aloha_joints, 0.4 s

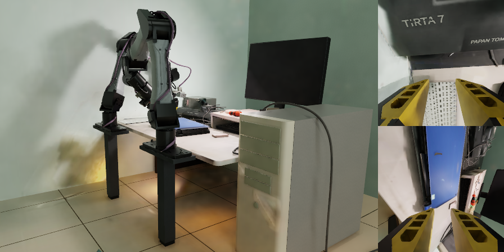R joints 81 95 60 -54 44 -1, 155 32 105, 68 -9 -72, 72 -11 69, 28. L joints 19 114 80 -44 5 22, 397 355 48, 23 -1 -97, -6 -100 0, 47. Camera -510 -1056 278, 58 79 -19, 81 -59 0
[0.339, 1.989, 1.400, -0.762, 0.089, 0.390, 0.50, 1.422, 1.662, 1.050, -0.937, 0.765, -0.015, 0.30]

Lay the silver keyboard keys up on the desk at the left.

[0.340, 2.031, 1.344, -0.662, 0.087, 0.383, 0.49, 1.423, 1.662, 1.049, -0.937, 0.765, -0.015, 0.30]
